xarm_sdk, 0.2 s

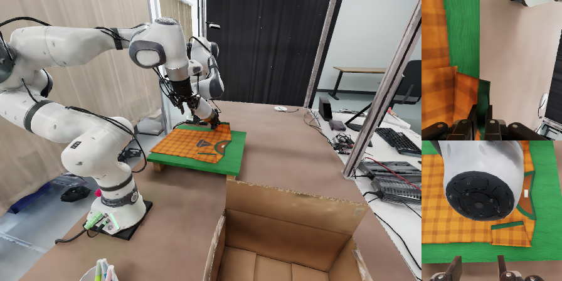R 166 -219 371, 0 35 -93, 100 0 0, 44. L 231 117 185, 18 78 -61, -5 62 78, 12. Camera 456 -922 649, -22 84 -49, 97 25 0
right.set_servo_cartesian([166.5, -219.0, 370.9, -179.8, -20.8, 90.0])
right.set_gripper_position(425)
left.set_servo_cartesian([231.4, 117.5, 184.9, 127.8, 8.8, 173.6])
left.set_gripper_position(114)

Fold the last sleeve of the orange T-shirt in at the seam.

right.set_gripper_position(421)
left.set_servo_cartesian([243.8, 96.4, 173.6, 121.5, 9.2, 171.4])
left.set_gripper_position(0)
